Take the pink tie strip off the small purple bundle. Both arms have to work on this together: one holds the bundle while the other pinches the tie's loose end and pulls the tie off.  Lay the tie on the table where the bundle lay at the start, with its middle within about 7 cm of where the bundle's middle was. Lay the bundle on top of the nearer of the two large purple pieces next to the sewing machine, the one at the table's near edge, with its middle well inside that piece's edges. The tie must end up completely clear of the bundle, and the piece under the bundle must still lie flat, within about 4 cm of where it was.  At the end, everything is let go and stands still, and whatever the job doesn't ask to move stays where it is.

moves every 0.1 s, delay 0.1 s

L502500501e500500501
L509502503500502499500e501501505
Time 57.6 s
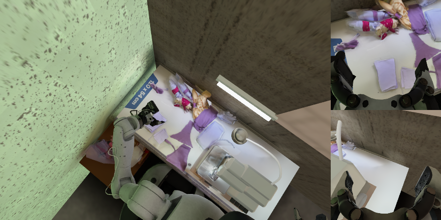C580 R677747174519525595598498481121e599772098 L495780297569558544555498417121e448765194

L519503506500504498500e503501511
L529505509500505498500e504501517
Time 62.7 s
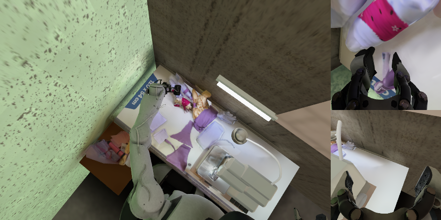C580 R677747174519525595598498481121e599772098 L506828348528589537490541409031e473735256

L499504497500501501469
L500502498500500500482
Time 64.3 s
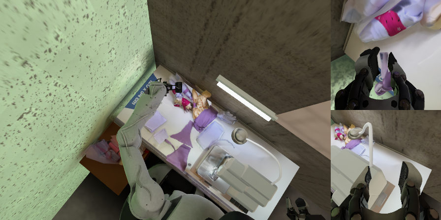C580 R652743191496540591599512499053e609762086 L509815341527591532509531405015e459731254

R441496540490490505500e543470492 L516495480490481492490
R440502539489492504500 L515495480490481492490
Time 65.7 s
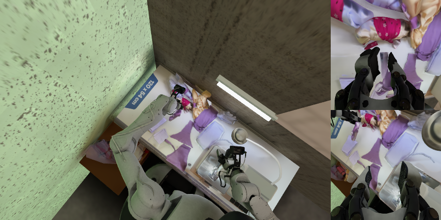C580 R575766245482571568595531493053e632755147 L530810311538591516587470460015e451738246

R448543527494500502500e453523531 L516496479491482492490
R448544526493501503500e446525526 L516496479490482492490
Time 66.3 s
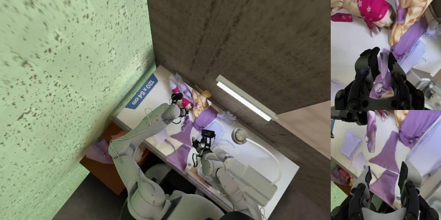C580 R547791261481578560594533487053e604765162 L538808299546587514588453504015e449745239

R474520509496501503500 L508497491496493496490
R487509505 L504497497498496498490
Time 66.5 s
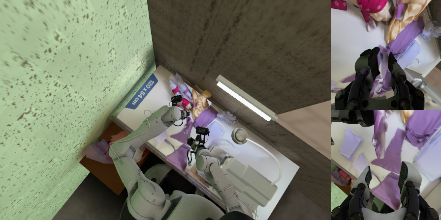C580 R542796263480579558593534486053e598767163 L540808297548587514586451510015e449747237

R496503502 L501498499
L501498501
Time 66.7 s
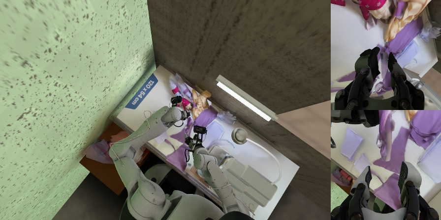C580 R541796263480579558593534485053e596767163 L540808297548587514586450511015e449747237

hold
L501498501
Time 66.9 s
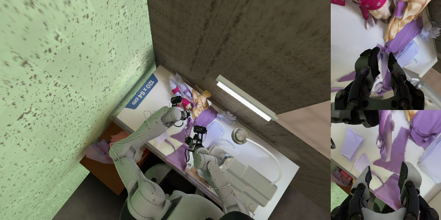C580 R541796263480579558593534485053e596767163 L540808297548586514586450511015e449747237

L500498501
hold
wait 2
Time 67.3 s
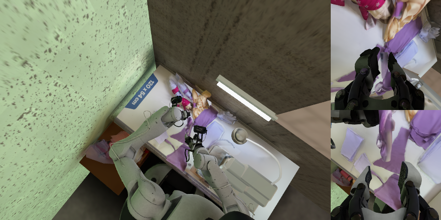C580 R541796263480579558593534485053e596767163 L541807297548586514586450511015e449748237

hold
R498505503
R497511507
R495517509
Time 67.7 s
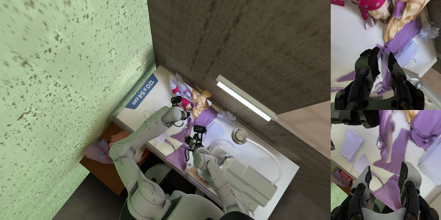C580 R540798265480579558593534486053e594767163 L541807297548586514586450511015e449747237

R495520511e480503499
R494519510e480503499
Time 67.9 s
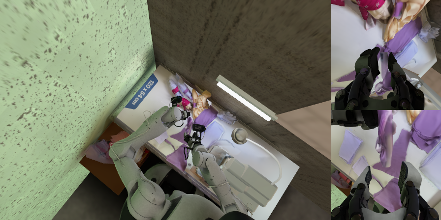C580 R540802268480579558593534486053e591767163 L540807297548586514586450511015e449747237

R494517509
R496512507
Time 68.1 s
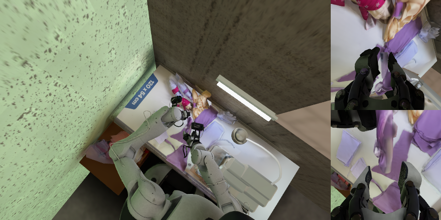C580 R538805270480579558593534486053e588767163 L540807297548586514586450511015e449747237

R497509505
R498504502
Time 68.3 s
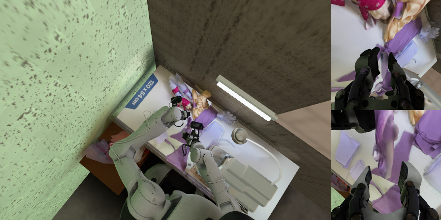C580 R538807271480579558593534485053e587767164 L540807297548586514586450511015e449747237

hold
hold
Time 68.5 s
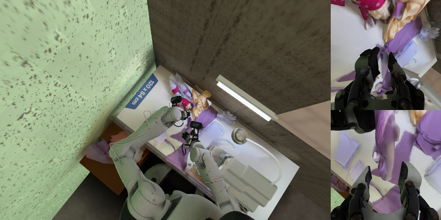C580 R538808271480579558593534485053e586767164 L540807297548586514586450511015e449747237

hold
R500500500500500501460
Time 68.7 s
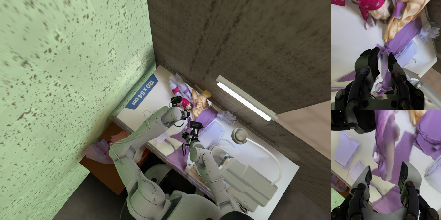C580 R538808271480579558593534485053e586767164 L540807297548586514586450511015e449747237

R500500500500500501460
R500500500500500500460
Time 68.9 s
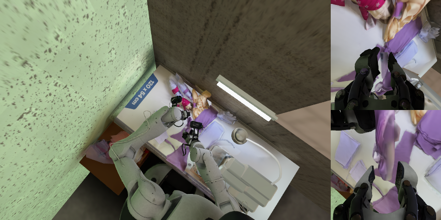C580 R538808271479579558592535485023e586767164 L540807297548586514586450512015e449747237

R499499500500499500477
R499500500500499500484
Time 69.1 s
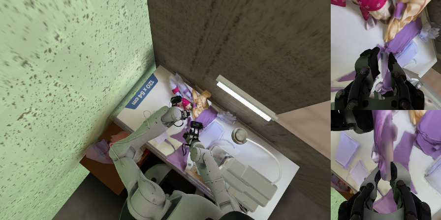C580 R538808271479579558592535485017e586767164 L540807297548586514586450512015e449747237

R500500499500500500484
R500500499500500500484
